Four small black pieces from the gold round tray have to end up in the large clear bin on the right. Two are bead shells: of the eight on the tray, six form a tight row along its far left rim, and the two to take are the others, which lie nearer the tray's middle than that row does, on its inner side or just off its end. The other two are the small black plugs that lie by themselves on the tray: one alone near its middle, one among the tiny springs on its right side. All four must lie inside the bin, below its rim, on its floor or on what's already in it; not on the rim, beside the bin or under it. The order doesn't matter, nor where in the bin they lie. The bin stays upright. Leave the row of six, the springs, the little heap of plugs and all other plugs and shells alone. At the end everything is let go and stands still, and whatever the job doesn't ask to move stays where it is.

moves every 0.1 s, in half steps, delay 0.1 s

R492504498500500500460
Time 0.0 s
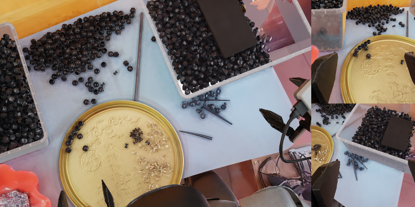C579 R557697298441558556570502572080e584692237 L462724253474532591596500527080e491688172

R482510496500500500460
R458522491501494498460
R438530486502488496477
R410544480502472492489
R390556475503458488500e506490496
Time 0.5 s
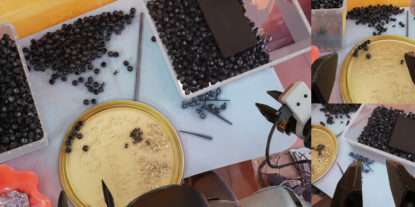C579 R550701296439558553567502574027e582695238 L462724253474532591596500527080e491688172

R377560470503444488500
R374558467501438489500
R376556468498436490500
R386560470498438486500
R384568465491440482500
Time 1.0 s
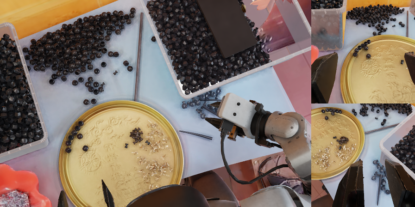C579 R524713291427564526531497595025e582694247 L462724253474532591596500527080e491688172

R383572462491442478500
R383580458489454473500
R387584458490466469500
R386584459494482471500
R389584467499492469500
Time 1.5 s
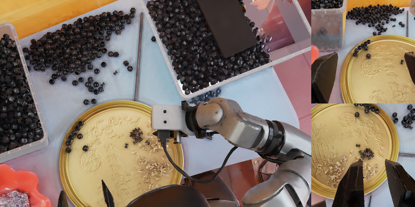C579 R496726284433574496494500600025e565698270 L462724253474532591596500527080e491688172

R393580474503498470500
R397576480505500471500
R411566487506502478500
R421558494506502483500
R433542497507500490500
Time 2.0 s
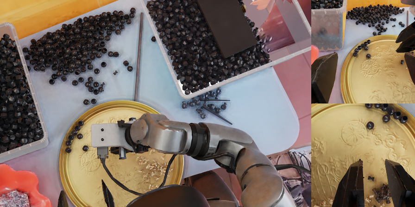C579 R473742277448585493493504600025e536702273 L462724253474532591596500527080e491688172

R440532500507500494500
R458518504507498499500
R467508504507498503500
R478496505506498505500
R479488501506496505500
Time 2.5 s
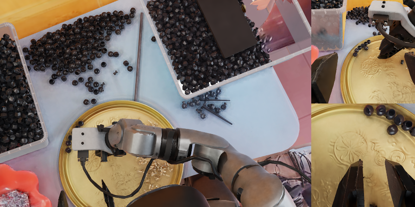C579 R464750276453588495494503600025e526701270 L462724253474532591596500527080e491688172

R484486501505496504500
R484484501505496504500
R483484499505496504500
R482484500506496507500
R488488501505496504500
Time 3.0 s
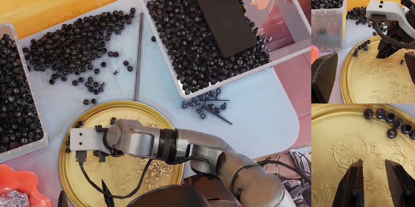C579 R463750276452588495494502600025e525701270 L462724253474532591596500527080e491688172

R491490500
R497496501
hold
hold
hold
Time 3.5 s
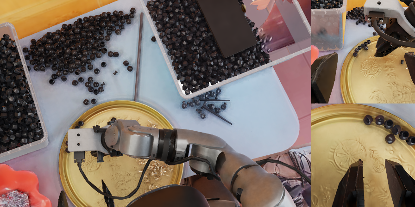C579 R462749277451587496492500600025e525701269 L462724253474532591596500527080e491688172

hold
R497500505496516503500
R492500512496532505500
R491500518492554507500
R494500513495538506500e494514471 Le500500500
R502502510497520501500e501506489 Le500500500
R504500506e504498506 Le500500500
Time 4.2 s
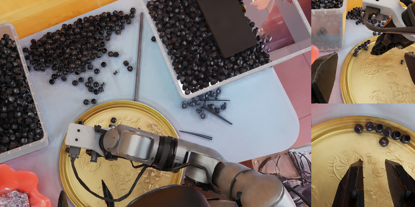C579 R460749278448585505515503599025e524703264 L462724253474532591596500527080e491688172

Re503498508 Le500500500
Re504496511 Le500500500
R498500495e504496511 Le500500500
R495500502496524505500
R496502503496524505500e499508484 Le500500500
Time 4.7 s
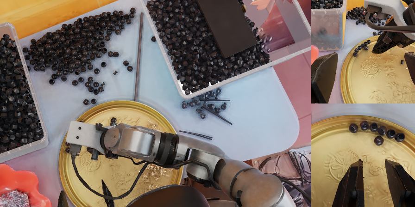C579 R461748279448585507518503598025e524703266 L462724253474532591596500527080e491688172

R499502502496518503500e501504494 Le500500500
R504500506e504498511 Le500500500
Re504496511 Le500500500
Re503496512 Le500500500
Re503496512 Le500500500
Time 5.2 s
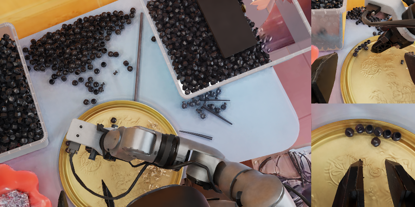C579 R460748279447584511527504596025e524703264 L462724253474532591596500527080e491688172

R498502504496524503500
R497502505496524503500e498506486 Le500500500
R499502506496518503500e500502496 Le500500500
R503502508500506500500e506498512 Le500500500
R503500504e505496513 Le500500500
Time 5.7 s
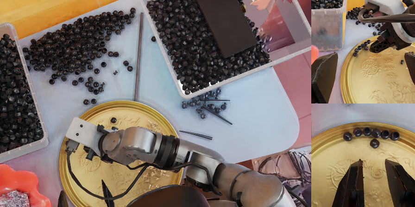C579 R460749280447584515536506593025e524704264 L462724253474532591596500527080e491688172

Re503496512 Le500500500
Re505496513 Le500500500
R497500505496524503500
R497500505496524505500e499506488 Le500500500
R500502504496518503500e501504494 Le500500500
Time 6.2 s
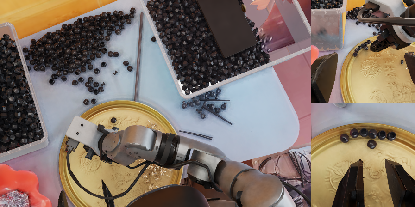C579 R459748280447583519544508590025e525703265 L462724253474532591596500527080e491688172

R500502513499520502500
R500502509497516501500e500500500 Le500500500
R500502504497510501500e502498505 Le500500500
Re506496512 Le500500500
R499500506499514502500
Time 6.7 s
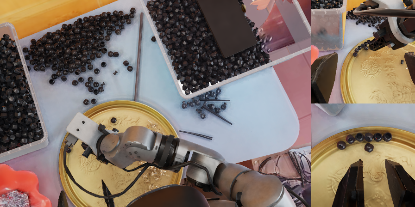C579 R459749281448583522551509586025e524704263 L462724253474532591596500527080e491688172

R497500505499514502500
R497500501497510501500
hold
hold
hold
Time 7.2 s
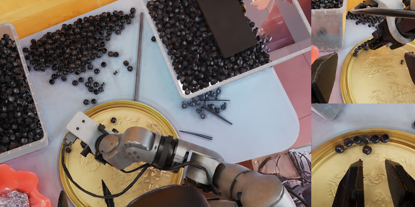C579 R459749282449582525555509583025e524704263 L462724253474532591596500527080e491688172

hold
hold
hold
hold
hold
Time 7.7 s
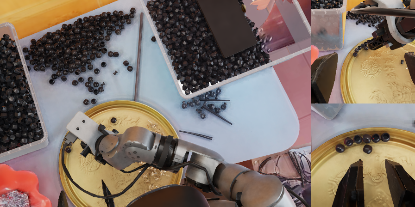C579 R459749282449583525556510582025e524704263 L462724253474532591596500527080e491688172

R495504502
R495504502e496496505 Le500500500
R489508499
R482514496
R480520500
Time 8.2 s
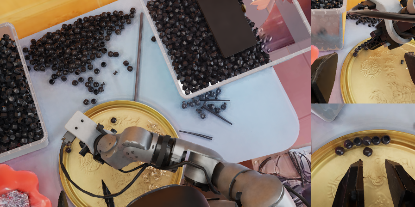C579 R457750282449583525556510582025e523703264 L462724253474532591596500527080e491688172

R484522501
R488520506
R492512503e492494503 Le500500500
R496510505
R495510502
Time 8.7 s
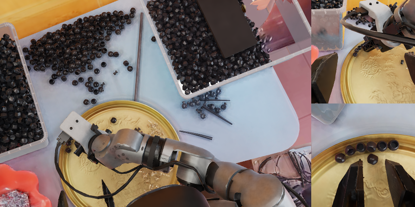C579 R454753283449583525556510582025e519700264 L462724253474532591596500527080e491688172

R496510503
R493508501
R495504502
R497506501
R497502501502498501475
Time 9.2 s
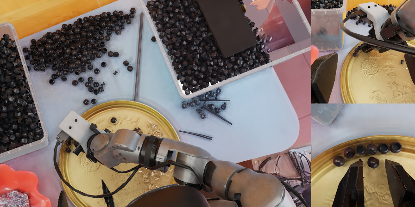C579 R454755283449583525557510582025e518699264 L462724253474532591596500527080e491688172

R497500501502498501475
R496498500502498501488
R497498501502498501488
R500500500502498501488
hold
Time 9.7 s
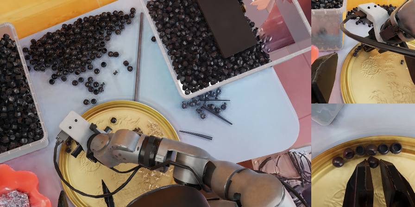C579 R453755283449583525556510582013e517699264 L462724253474532591596500527080e491688172

hold
hold
hold
hold
hold
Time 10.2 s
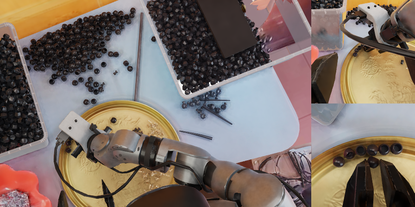C579 R453755283449582525556510582013e518700264 L462724253474532591596500527080e491688172

hold
R501496498
R504492497502500501490
R512480497506500507490
R519470498508500511490
R537448515509490509490
R539426521509478509490
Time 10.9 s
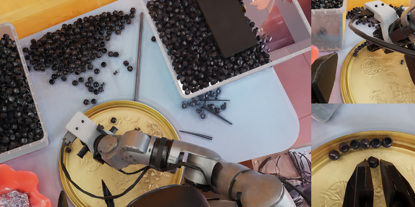C579 R457752284446580528555509583013e524702265 L462724253474532591596500527080e491688172

R566418542508462497490
R572408543504450491490
R583406553504444491490
R587410550501446494490
R590420554497462501490
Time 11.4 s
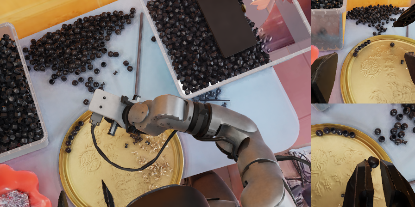C579 R474735296443580517528499596013e541696280 L462724253474532591596500527080e491688172

R594428562498480504490
R596438572498492504490
R590438580498496504490
R597456590498500495490e548446501
R604474598499502488490e531458499
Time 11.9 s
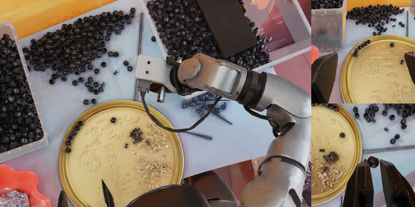C579 R497723310444582506513502599013e559679287 L462724253474532591596500527080e491688172

R605504601501504485490
R606526603502506481490
R586548585502504486490
R572560572504506486490
R546558548505504494490
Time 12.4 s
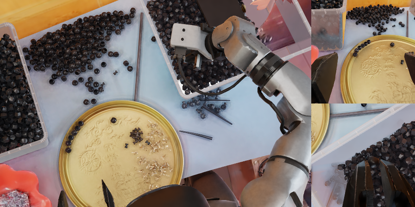C579 R517730327454589503512503599013e561676288 L462724253474532591596500527080e491688172

R534556536504506495490
R526536525504508497490
R517522519503506499490
R516506518504506500490
R513498515504506502490
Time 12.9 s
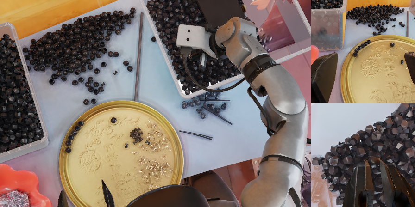C579 R520740330457590503512502599013e556681288 L462724253474532591596500527080e491688172

R511494514502506501490
R509492513502508501490
R509492513502508501490
R507490514504506502490
R507490514504506502490
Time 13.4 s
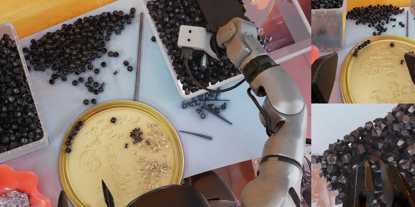C579 R521741330457590503513502599013e555681288 L462724253474532591596500527080e491688172

R504492511
R503494508
R500496504
hold
hold
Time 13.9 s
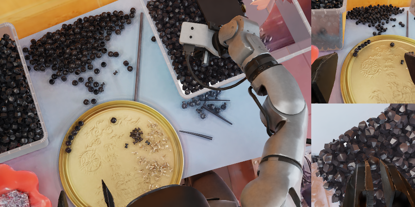C579 R522740332457590506515501599013e556681288 L462724253474532591596500527080e491688172

hold
R500500500500500500514
R500498500500500500513
R496490498500500500510
R495482496
R484458488500498504500
